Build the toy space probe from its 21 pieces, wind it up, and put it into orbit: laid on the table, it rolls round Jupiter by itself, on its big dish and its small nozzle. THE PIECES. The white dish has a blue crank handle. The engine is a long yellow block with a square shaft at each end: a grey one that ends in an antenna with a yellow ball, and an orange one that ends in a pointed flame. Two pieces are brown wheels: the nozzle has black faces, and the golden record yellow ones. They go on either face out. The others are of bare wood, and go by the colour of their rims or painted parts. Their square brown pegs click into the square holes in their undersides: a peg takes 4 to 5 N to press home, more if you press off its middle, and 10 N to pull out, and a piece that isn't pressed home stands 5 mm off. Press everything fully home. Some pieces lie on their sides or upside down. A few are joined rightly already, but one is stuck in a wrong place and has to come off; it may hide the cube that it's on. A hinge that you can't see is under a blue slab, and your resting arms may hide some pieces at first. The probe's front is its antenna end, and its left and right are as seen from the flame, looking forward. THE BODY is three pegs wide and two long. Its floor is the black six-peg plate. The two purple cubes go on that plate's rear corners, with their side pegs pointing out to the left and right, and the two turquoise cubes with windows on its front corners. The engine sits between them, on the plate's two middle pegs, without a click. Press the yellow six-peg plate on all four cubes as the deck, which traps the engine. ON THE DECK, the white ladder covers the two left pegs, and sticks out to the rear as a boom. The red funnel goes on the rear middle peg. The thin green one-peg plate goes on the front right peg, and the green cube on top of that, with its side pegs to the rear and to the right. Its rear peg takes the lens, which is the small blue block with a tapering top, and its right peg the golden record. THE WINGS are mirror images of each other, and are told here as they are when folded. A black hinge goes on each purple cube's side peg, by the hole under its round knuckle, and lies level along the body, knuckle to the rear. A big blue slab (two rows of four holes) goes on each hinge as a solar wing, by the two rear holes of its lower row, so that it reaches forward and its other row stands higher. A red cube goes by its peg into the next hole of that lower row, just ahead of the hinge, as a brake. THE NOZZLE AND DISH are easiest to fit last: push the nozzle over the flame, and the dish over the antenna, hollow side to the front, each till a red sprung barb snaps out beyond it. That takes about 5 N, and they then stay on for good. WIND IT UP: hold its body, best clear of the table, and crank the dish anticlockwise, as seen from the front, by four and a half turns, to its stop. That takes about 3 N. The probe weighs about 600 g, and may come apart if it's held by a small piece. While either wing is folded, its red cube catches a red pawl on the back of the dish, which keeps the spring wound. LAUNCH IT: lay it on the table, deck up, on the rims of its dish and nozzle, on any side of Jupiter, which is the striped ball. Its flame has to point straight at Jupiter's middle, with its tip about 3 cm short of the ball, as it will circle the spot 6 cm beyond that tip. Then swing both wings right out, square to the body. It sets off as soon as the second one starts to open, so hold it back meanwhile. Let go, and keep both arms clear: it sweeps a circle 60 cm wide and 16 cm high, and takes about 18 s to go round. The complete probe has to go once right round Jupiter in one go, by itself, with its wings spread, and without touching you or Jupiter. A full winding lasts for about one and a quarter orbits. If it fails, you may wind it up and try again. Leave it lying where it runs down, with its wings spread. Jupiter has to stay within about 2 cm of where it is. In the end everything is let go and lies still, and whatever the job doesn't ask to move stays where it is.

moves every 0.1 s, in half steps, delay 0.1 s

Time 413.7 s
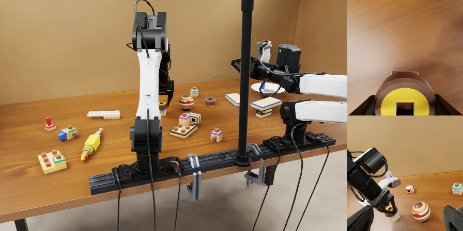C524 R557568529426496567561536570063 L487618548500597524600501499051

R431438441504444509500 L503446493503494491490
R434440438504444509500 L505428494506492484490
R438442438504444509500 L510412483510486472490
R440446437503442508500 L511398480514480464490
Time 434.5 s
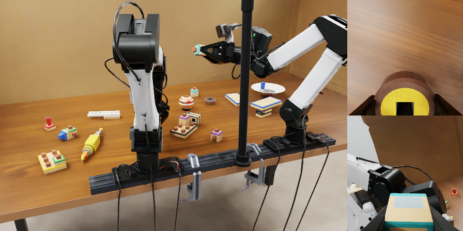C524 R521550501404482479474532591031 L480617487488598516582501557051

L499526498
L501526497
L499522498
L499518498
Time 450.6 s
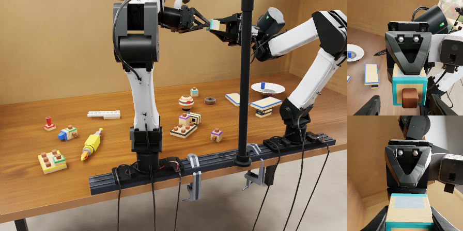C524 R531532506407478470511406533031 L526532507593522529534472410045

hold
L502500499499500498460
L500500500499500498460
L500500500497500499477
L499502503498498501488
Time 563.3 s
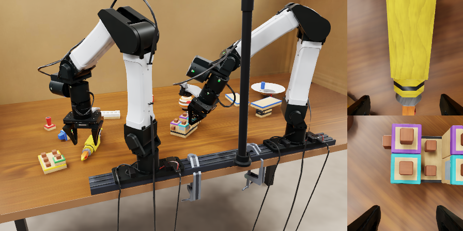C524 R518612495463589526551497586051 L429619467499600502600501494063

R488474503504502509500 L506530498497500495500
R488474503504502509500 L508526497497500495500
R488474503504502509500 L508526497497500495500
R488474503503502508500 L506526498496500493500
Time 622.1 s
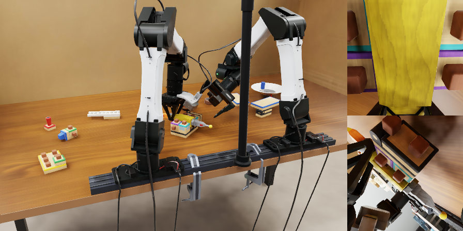C524 R530609518431554451571565471095 L500618515496600497448495415030

L500488510506500498490
L501490509
L502494503
L503498501502502499490
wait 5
L501496502
L502494499
L502492499504500499490
L502488499
L501486497
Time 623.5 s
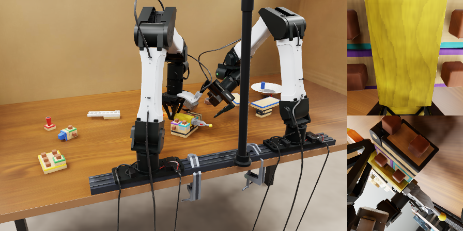C524 R530609518431554451571565471095 L500618516496600497448495415030

L501486497504500499490
L501488497
L502486496504502499490
L501486494
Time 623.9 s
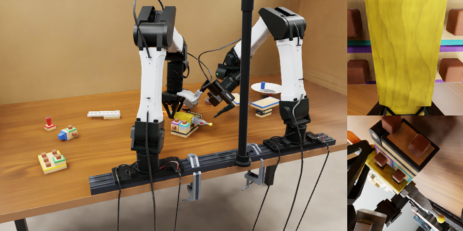C524 R530609518431554451571565471095 L500617516496600499448497415030

L501488494504500499490
L502488492
L500494490
L500500490
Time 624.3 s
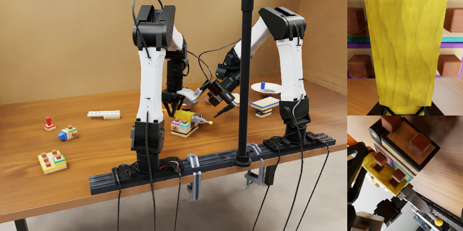C524 R530609518431554451571565471095 L500615516497600501448499415030

L499504488
L497508485
L497508485497502502490
L497508485
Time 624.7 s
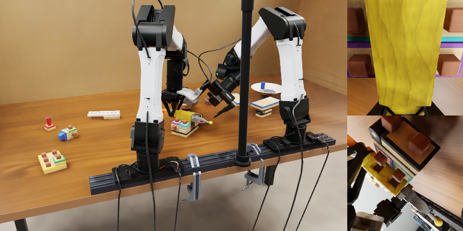C524 R530609518431554451571565471095 L500615516497600501448499415030

L497508485
L497508488
L497508485
L497508485
L497508485
L497508485
L497508485
L497504488
L498502494
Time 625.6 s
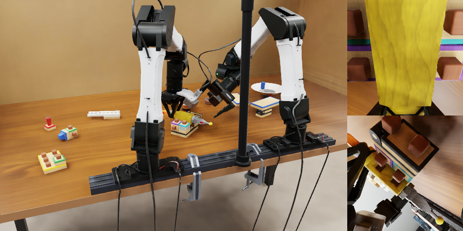C524 R530609518431554451571565471095 L500616515497600500448499415030

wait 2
L501502497
L501504497
L501510497
L502514499496500501490
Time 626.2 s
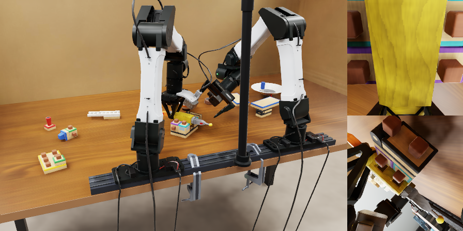C524 R530609518431554451571565471095 L500616515496600500448498415030

L502512499
L503514501
L503518501
L502520499
L501522497
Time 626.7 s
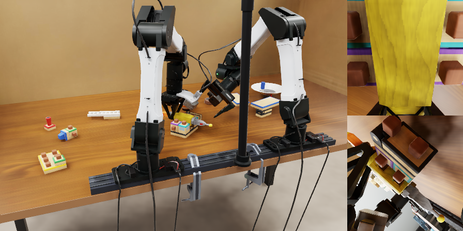C524 R530609518431554451571565471095 L500617515496600500448498415030

L499524496495500503490
L499526496495500503490
L498524497495500503490
L498524497492500503490
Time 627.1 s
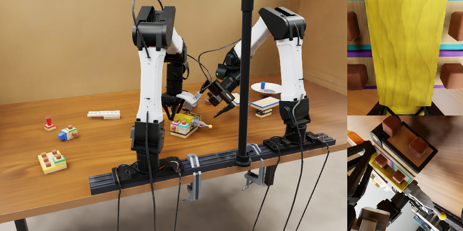C524 R530609518431554451571565471095 L500618515496600501448499415030

L499522496492500503490
L499520496494500502490
L499516498
L499516498
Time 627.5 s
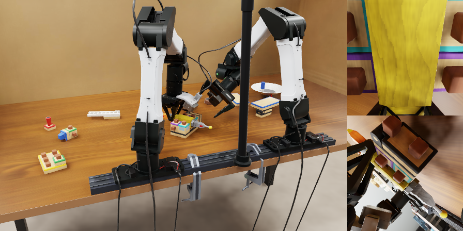C524 R530609518431554451571565471095 L500619515496600500448498415030

L501516497
L499516498
L499516498
L499516498
L501516497
L499516498
L499514498
L501512497
L499512498
L499512498
L499512498
L499512498
L499512498
L499512498
L499512498
L499512498
L493502514503498505490
L487492531512496507490
L479496522508496512490
L472498512505498514490
L479496519507498510490
L487496528510496508490
L480498521507498510490
L473502514503498515490
L478502517506498513490
L481502522507496510490
L484504516506498508490
L488506511503498508490
L492508506501498504490
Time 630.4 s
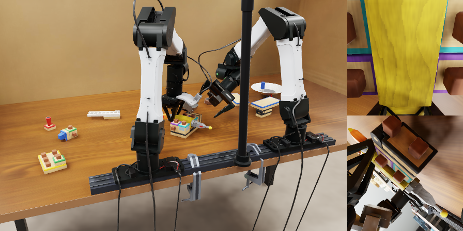C524 R530609518431554451571565471095 L500619515496600500447497415030

L496508501498498504490
L499510498497500502490
L501512494496500501490
L499512496
L499510496
L497510495
L497510495
L498512497
L498510497
L497510495
L498510497
L498510497
L497510495
L497510495
L498510497
L498510497
L489502512503496505490
L483494528511494509490
L475496517506496513490
L470498506501498516490
L477498516506498513490
L484496526508496509490
L477500516506496513490
L471502507501498516490
L475504512503498515490
L476504519506496513490
L483506514504498509490
L487506509501498509490
L491508504500498507490
L494510502499498506490
L496510498497500502490
L499512496
L499512496
L499512496
L499512496
L499510496
L498510494
L499510496
L499510496
L499510496
L499510496
L498510494
L498510494
L499510496
L499510496
L491502511503498505490
L483492528512496511490
L475496517507496514490
L467498505502496518490
L474496515506496515490
L479496526511496512490
L472500516506496515490
L467502508502496518490
L469502514504496517490
L474502518507496514490
L480504513505496514490
L484506508502498511490
L487506506501498509490
L491508501500498507490
L496510498498498504490
L498510494495500503490
L498510494
L498510497
L498510497
L498510497
L498510497
L498510497
L498510497
L498510497
L498510497
L498510497
L498510497
L498510497
L498510497
L501508497
L501504497498500501490
L504500499
L506496501502500499490
L506492501
L504488499
L502488499499500503490
L500486500
L501486502
L501486502
L501486502
L503486501
L503486501
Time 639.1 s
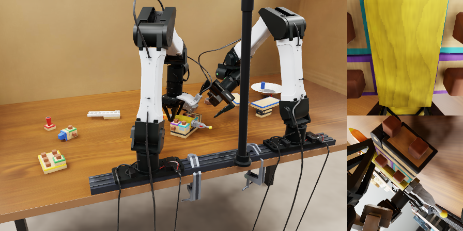C524 R530609518431554451571565471095 L500619514495600499447497415030

L502488506
L502488506
L502488506
L502488506
L502488506
L502488506
L503488508
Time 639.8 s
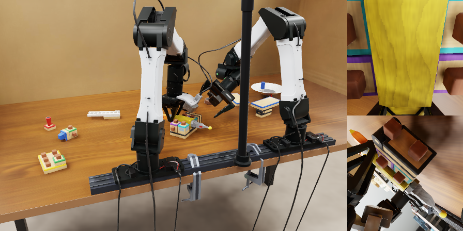C524 R530609518431554451571565471095 L500619514494600498447495415030

L503490508
L503492508
L503492508
L503492508
L503492508
L503492505
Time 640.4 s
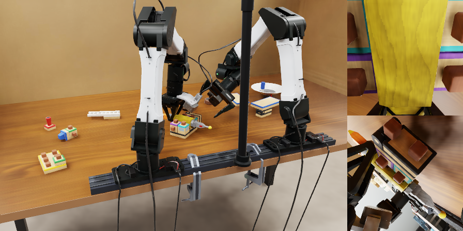C524 R530609518431554451571565471095 L500618514494600498447495415030

L502494503
L502496503
L502496503
L502496503
L502496503
L502496503
L501496502
L501496502
L501496502
L501496502
L501496502
L501496502
L503494501
L503492501
L502490499
L502490499
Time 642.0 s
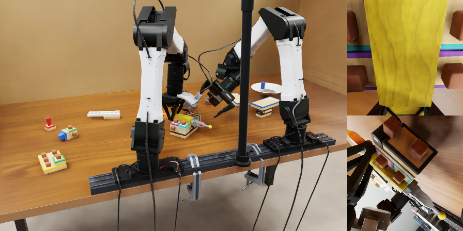C524 R530609518431554451571565471095 L500618515494600499447496415030

L501490497
L501490494502500499490
L501490494
L500490493
